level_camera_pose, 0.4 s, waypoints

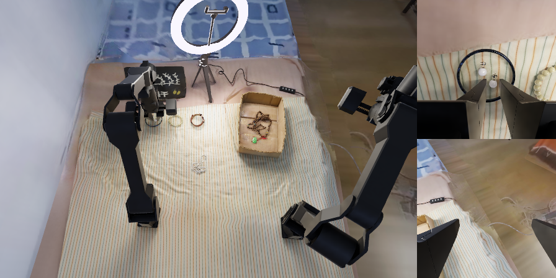R 455 530 377, 40 69 60, 84 -3 -54, 86. L -200 815 530, 0 100 1, 100 0 7, 15. Camera 831, 1 88 48, 100 -2 0
R614633344540569560584497446086 L450704383500600501600500507015

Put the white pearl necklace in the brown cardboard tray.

L450698382500600500600500507056
